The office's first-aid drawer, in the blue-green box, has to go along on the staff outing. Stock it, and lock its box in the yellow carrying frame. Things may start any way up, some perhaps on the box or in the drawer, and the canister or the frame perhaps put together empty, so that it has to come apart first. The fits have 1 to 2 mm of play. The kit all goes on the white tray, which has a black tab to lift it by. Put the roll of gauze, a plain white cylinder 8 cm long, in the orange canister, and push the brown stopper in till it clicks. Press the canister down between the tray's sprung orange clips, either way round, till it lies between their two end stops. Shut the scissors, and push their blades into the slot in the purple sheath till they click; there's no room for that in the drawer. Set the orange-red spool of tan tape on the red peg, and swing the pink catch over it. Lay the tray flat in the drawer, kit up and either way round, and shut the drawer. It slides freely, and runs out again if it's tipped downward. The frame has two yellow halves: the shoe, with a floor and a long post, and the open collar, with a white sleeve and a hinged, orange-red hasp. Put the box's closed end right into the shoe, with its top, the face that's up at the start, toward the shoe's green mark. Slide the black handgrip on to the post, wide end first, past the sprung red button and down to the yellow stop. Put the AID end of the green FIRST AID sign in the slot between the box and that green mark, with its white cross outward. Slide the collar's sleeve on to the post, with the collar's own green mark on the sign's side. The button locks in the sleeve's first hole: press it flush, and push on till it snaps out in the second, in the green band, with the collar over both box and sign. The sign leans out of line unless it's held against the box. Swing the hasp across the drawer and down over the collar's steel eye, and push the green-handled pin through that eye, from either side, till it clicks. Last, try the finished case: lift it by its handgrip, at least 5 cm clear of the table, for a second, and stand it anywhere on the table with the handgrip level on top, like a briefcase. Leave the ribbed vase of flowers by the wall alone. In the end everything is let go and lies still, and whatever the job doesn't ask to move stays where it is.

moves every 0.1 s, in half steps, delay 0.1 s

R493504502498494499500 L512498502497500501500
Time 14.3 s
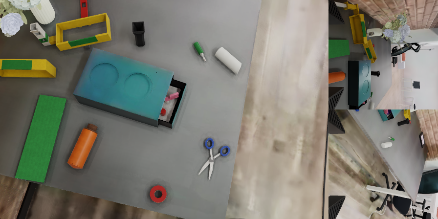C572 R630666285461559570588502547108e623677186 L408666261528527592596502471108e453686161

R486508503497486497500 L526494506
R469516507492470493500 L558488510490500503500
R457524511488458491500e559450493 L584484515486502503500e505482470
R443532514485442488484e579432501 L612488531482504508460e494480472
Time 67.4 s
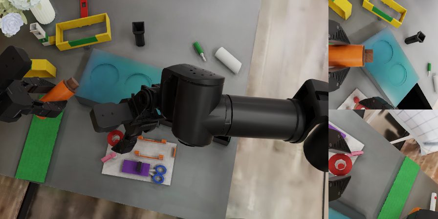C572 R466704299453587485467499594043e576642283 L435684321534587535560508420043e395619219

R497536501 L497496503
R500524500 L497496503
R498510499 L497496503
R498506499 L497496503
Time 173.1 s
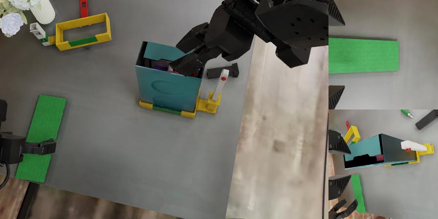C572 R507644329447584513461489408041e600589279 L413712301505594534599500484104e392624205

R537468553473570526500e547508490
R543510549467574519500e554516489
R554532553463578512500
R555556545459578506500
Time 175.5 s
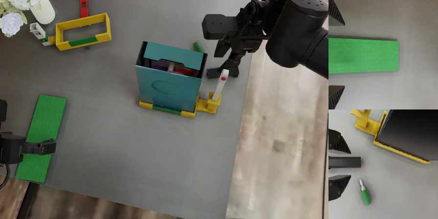C572 R540709354478597498489499599042e602625284 L413712301505594534599500484104e392624205

R500508494
R500508494
R502508494
R502506494
R502506494
R501506496
R501506496
R501506496
R502506494
R502506494
R502506494
R501506496
R501506496
R501506496
R502506494
R502506494
R501506496
R503506497
R503504497
R503504497
R503504497
R501514496 L501508503
R500522494 L502516507
R498536493499498497500 L503532510
R495546492 L502542511
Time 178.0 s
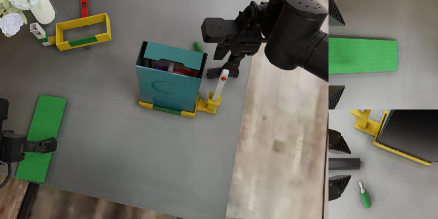C572 R540712353478598498488500599042e601626284 L413714303505594535599500484104e392624206

R492548493 L501544509
R494544493 L500542506
R495532496 L500532504
R497526497 L502526501
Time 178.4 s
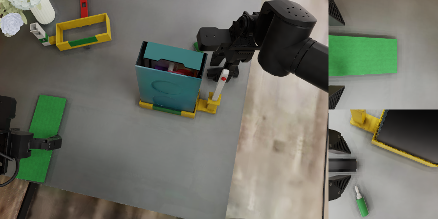C572 R538720352479598497488500599042e599630284 L414721306505594535599500484104e393625210

R498516499501500498472 L500516500498500499463
R498508499501500498472 L499508497498500499463
R500502500500500500478 L499504497497500501468
R500502500500500500487 L500504496497500501484
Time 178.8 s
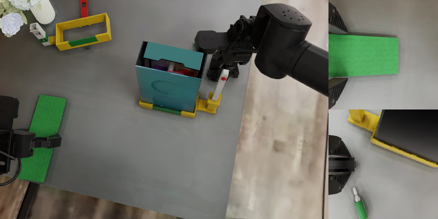C572 R538722352479598497488500599027e598631284 L414723306506594534599500484081e393625212

R501502498500500500488 L500504496500500500488
R501502498500500500488 L500504496500500500488
L500504496498500499488
L500504496
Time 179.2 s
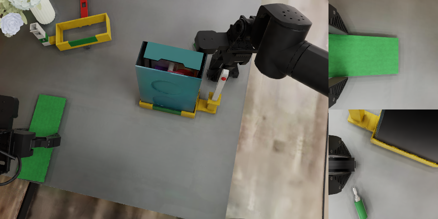C572 R538722352479598497488500599027e598631284 L414723307505594534599500484080e393625212

L500504496
L500504496
L500504496
L500504494
L500504496
L500504496
L500504496
R500490500 L500490496
R500476500 L500478496
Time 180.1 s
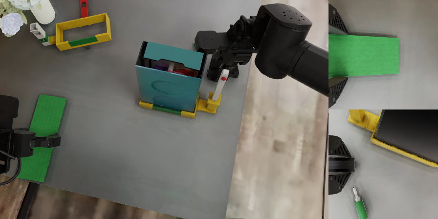C572 R538722352479598497488500599027e598631284 L414723306506594534599500484080e393625212

R498438499500498504490 L502446501
R497404503501498509490 L504418506
R491368501500500528490 L526414506499500476490
R486348492500502545490 L546422498495500453490
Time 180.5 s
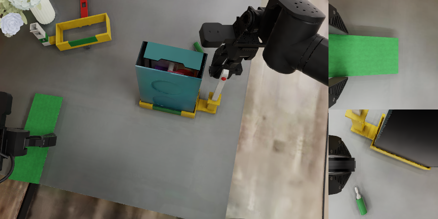C572 R537710350473596495487502599027e604627283 L416713304510595531599495483080e393623211

R491342490503504553490e599500459 L550436492492498439490
R488344482504502557490e592518452 L562446490489500429490
R486350471503504565490 L561452487486500426490
R492352471506506569490 L562458483483500427490
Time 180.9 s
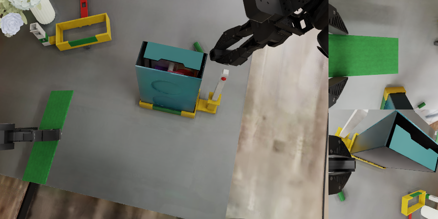C572 R534682347443582496489497599027e621625277 L428700302548584525588455484080e393622211

R498358467509510570490 L559462480483498429490
R496364460508514574490 L563460482483500427490
R500386451505516575490e566548414 L563462482483500427490
R499404446503518574490e552550417 L565464482483500427490
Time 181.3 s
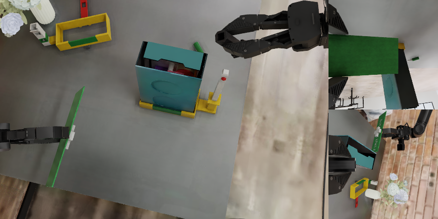C572 R532648339406534506502488599027e639631260 L444688298590541515543410492080e395625220

R502446445495518573490 L564464480483502427490
R505482444491516574490 L564466478483502429490
R503528458491512550490 L557472481483502438490
R498552471492506527490 L548478482486502447490
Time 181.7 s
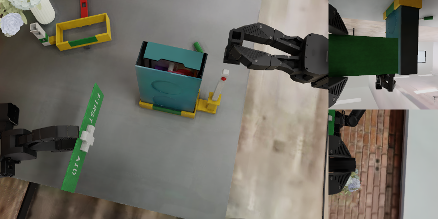C572 R533634330403486518519494598027e646640247 L457679295599495513495400501080e398632227

R496534488498502512490 L532484489492502465490
R498524499 L521492491495502479490
R499506502 L510494497497500490490
L505498498
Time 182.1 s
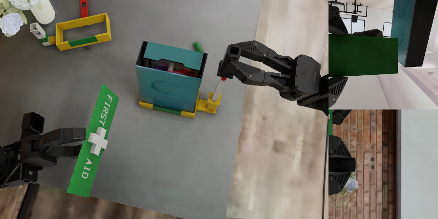C572 R532642327406475522523500597027e645647245 L463675293594469513468406508080e401638231

hold
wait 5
R499506502
R499514502
R499522502
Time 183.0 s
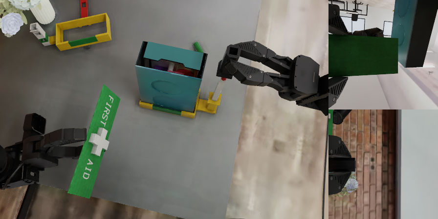C572 R532643327406475521522499597027e644648245 L464675292594468513467406509080e401638230

R500530500
R500538500
R500542500
R500550500
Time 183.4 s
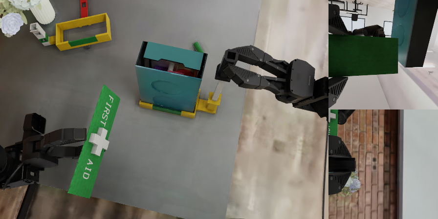C572 R532648327406474521522498597027e642651246 L464675292594468513467406509080e401638230

R498570499
R498578499
R498576499
R498580499
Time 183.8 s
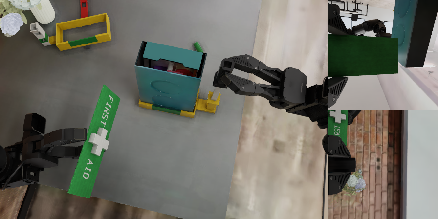C572 R532660327406474521522498597027e638657245 L464675292594468513467406509080e401638230

R501582498e467550485
R501580498e465550484
R500580500
R500566500
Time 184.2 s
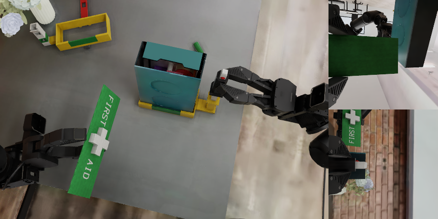C572 R532675327406474521522498598027e632666244 L464675292594468513467406509080e401638230

R500552500
R500542500
R500534500
R500518500498500499516
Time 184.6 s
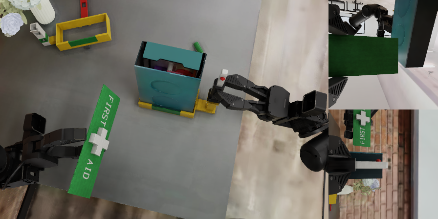C572 R532683327406475521522499597027e627670244 L464675292594468513467406509080e401638230

R500508500498500499516
R500504500498500499514
R500502500498500499506
hold
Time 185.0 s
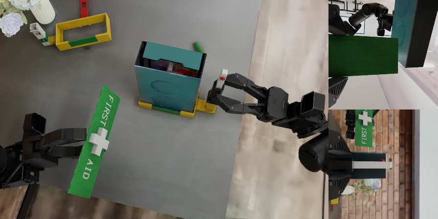C572 R532686327406475521522499598041e626671244 L464675292594468513467406509080e401638230

hold
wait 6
R512504496 L506498496
R522506493 L514498491501500498490
R547514488 L531494480500500494490
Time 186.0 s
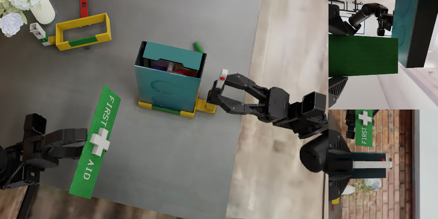C572 R533686326406475521522500598042e627671243 L465675292594468513467406509080e401638230

R570518484 L546494469497500492490
R553508458502502501539 L553494463495500490490
R522488431502502505539 L553494463497500490490
R466474410500498506530 L539498470498500493490
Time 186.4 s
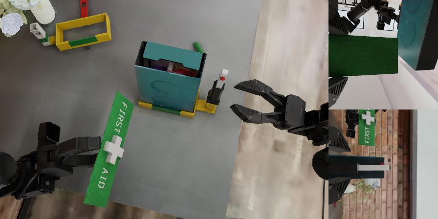C572 R543687320406474522523499597059e631669239 L474673287592463514461408509080e399638226

R425472405500498506512e516508448 L522498481
R403468402502498507500e497522452 L510500491
R402468415499500508500 L503500497
R396468421499498508500
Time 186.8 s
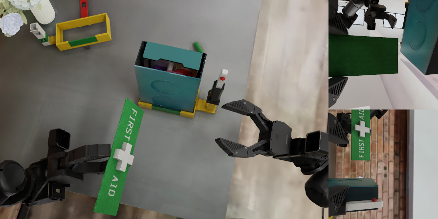C572 R531682304407471522523499597080e635670230 L478672283591461514459409510080e398639224

R390472423500498506500
R384476427500500506500
R384476434e442552467
R398480443e439548468
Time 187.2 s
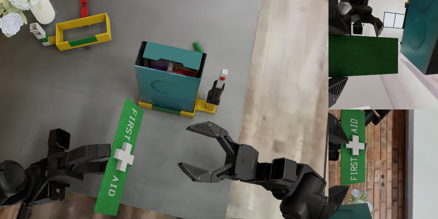C572 R505677287408468522523499597080e628677226 L479672283591461514459409510080e398639224

R416480461500500506500
R443488476
R463492484
R484498496
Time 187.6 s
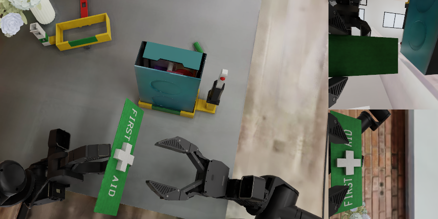C572 R490674280409466522523500597080e619684222 L479673283591461514459409510080e398639224

R494496500
hold
hold
R486492503
R474488505
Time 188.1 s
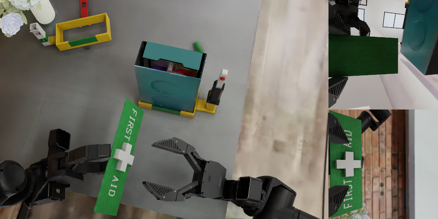C572 R489674279409466522523500597080e617685222 L479673283591461514459409510080e398639224

R459478506
R450474508
R457474507
R467482507
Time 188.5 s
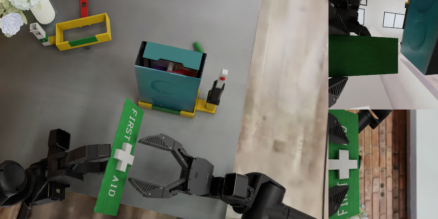C572 R482672281408466522523501597080e613686224 L479673283591461514459409510080e398639224

R483490504503500499467
R493496502503500499467
R500498500502500501474e495504492
R500498500500500500488e495504492
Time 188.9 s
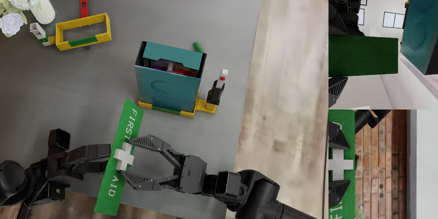C572 R478669282408466522523500597060e609687226 L479673283591461514459409510080e398639224

R500498500500500500488
R500500500500500500488
hold
hold
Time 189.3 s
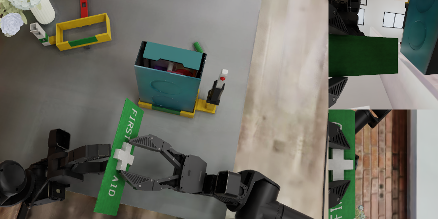C572 R477669282408466522523500597060e609688225 L479673283591461514459409510080e398639224

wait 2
L500500500498500499514
L500500500498500499513
L500500500500500500511
L500502500500500500505
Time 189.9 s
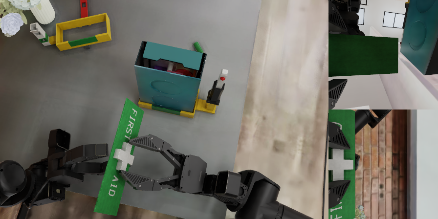C572 R478669282408466522523500597060e609688225 L479672283591460515459409510089e398639224

hold
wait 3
R501500503506502496490 L488506498
R504502506510506491490 L478510496
R512506520520516482490 L458520499500500504500
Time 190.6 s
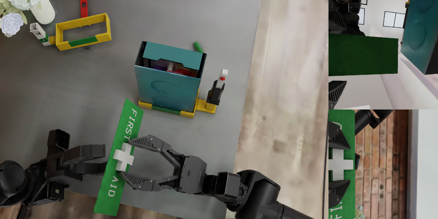C572 R477670282408468522524497597060e610687225 L477673283591460514459410510092e398639224

R516510525530522473490 L439528502500498506500
R521512534538528463490 L461526556505486532500
R525512540544534457490 L491520606510476557500
R527508541547536456490e529488492 L499498630518472565460
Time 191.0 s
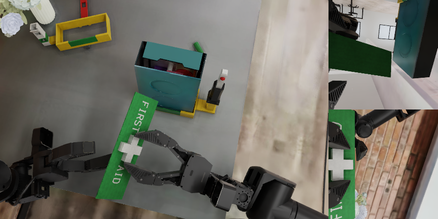C572 R480674288407483533537467587060e616685226 L470680290595477519475403507092e398637223

R526510538547534456490e516494487 L501498631517472567460
R529512537546534458490 L501498625518474565460
R528512539547536456490 L502498621518476565460
R524514533544534457490 L501500618515474566472
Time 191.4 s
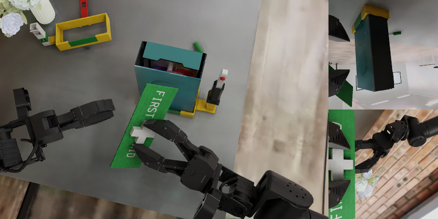C572 R486677296414497551539431561060e619683224 L470683314591518536520402497054e396630221

R520510531544532459490 L501500618515474566483
R517510534544532459490 L503502619516476564493
R517512534544532459490 L502508621516478564500
R516514536540530462490e457518500 L497514623514478563500
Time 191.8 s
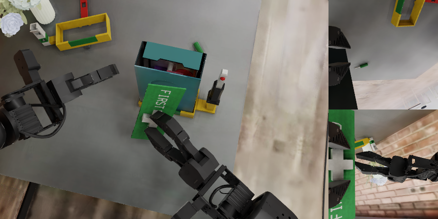C572 R492680306433501574520404519060e614685225 L467688343558557558571430499027e399626230

R515516538537528465490e457518500 L492518626514478563500
R514512542522518476490 L481526628512478556500
R510508540511508487490 L475536625510480551500
R510494534508504495490 L464544600508484540500
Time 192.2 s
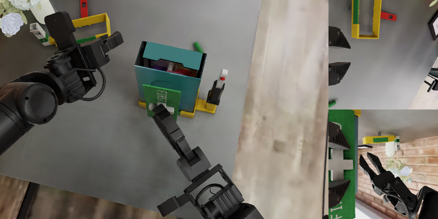C572 R495683313446497584500400497060e608688226 L464692370518568571594467507026e411625249

R508494524 L459546572504488527500
R502494511 L456540541502490518500
R504496506 L471526521501494509500
R501498503 L482514508
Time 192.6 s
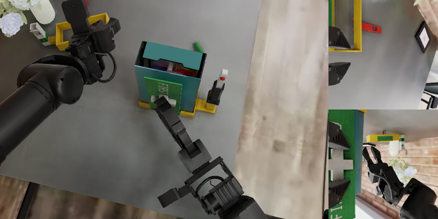C572 R496683317447496585498400495060e607688228 L459700382501567574598484513026e423627259

R501496503 L493504502
R501496503
R501496503
R501496503
R502496501
hold
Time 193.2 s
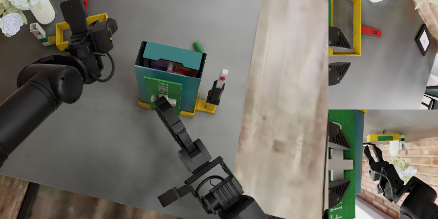C572 R496683317447496585498400494060e608687228 L457701383499567574598485514026e424628260

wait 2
R503502508
R504506512
R506510517
R505512519500498500490
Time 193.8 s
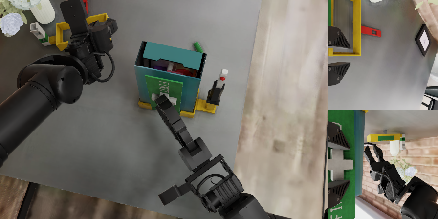C572 R497683319447496584499400494060e608687229 L457701383499567574598485514026e424628260

R505516515
R506518513497500501490
R503520508
R504516506496500500490
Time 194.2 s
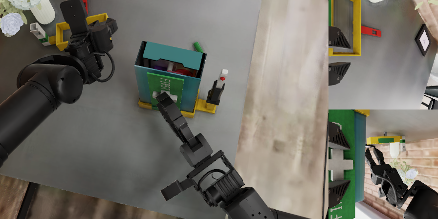C572 R497686321446496584500400495060e608687230 L457701383499567574598485514026e424628260

R502512505
R503510503
R502512501
R502512501
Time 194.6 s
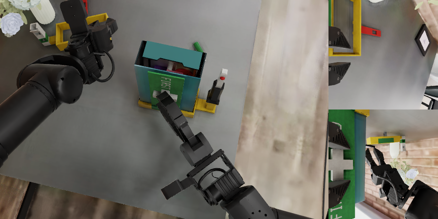C572 R497687322445496584500400496060e608687230 L457701383499567574598485514026e424628260

R502512501
R502512501
R502512501
R502510501
R502504501
R502500501
R503494499501502498490
R501484498
R501494498
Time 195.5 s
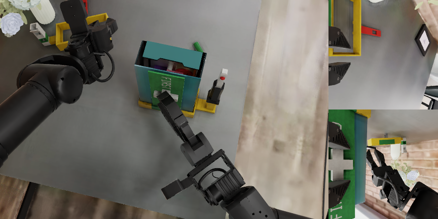C572 R498687322446498584499400497060e609687230 L457701383499567574598485514026e424628260

R500506500
R499514502
R499518502497500501490
R500510500
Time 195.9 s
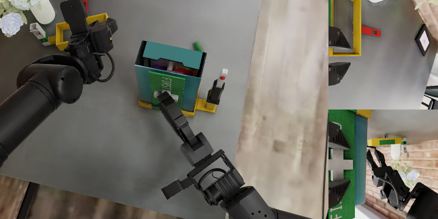C572 R498688322446497584499400496060e608687230 L457701383499567574598485514026e424628260

hold
hold
hold
R499506502
R499514502
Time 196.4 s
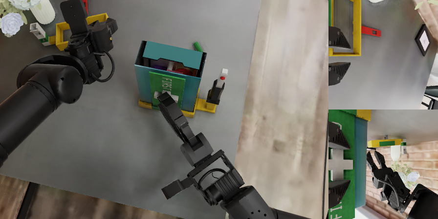C572 R498689322446498584500400497060e608687229 L457701383499567574598485514026e424628260

R499518502497500501490
R499520502
R499510502497500501515
R499504502498500499515
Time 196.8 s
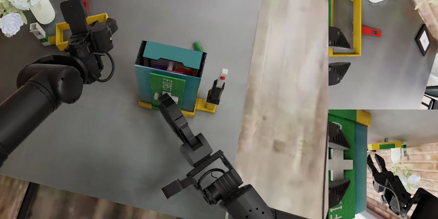C572 R498693322446499584500400498061e608687229 L457701383499567574598485514026e424628260

R498500499500500500513
R498498499500500500506
hold
hold
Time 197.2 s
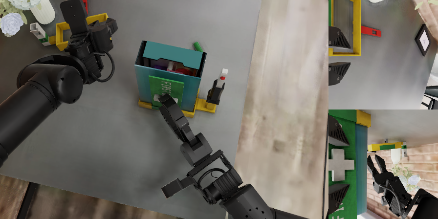C572 R498693323446499584500400499074e608687229 L457701383499567574598485514026e424628260

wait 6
L500506506
L499512514
L500524523
L497532531496498500500
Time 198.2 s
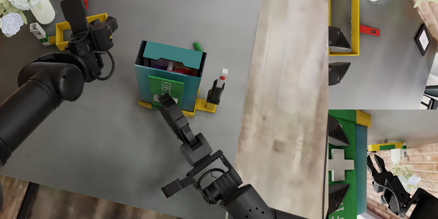C572 R498693323446499584500400499074e608687229 L457702386500567574598485514026e426629261

L497534531
L494528528
L493526519
L494522515
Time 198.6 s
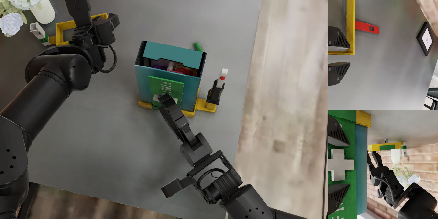C572 R498693323446499584500400499074e608687229 L457707391499568573598485514026e434632265

L496512509500500500474
L497508501500500500474
L498504499500500500483
hold
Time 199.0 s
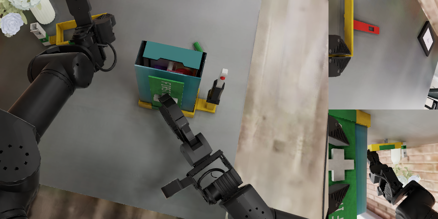C572 R498693323446499584500400499074e608687229 L456709393499568573598485514004e438634267

hold
L501504498
L501504498
L499504497
L501504498
L501504498
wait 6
R505500491 L500492496
R511500483 L501480492
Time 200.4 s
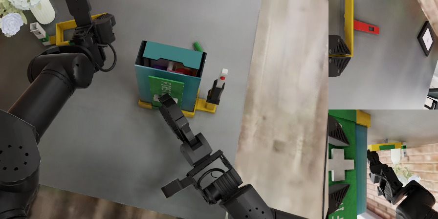C572 R498692322446499584500400499074e608687229 L456709393499568573598486514004e437634266

R523506464 L504466478
R532508450 L507452471
R526510456 L507452443
R518510470 L507458415
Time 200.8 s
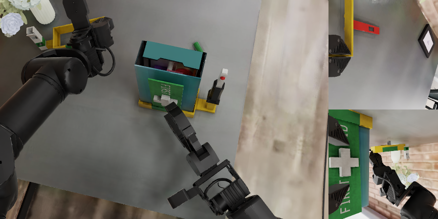C572 R502692317447498585500400498074e612686225 L456706388498569572598486515004e430631263

R510504487 L510464401501502496497
R505504493 L517458401503504493497
R503504497 L518442404506510479497
R503506499 L516430403507514466497
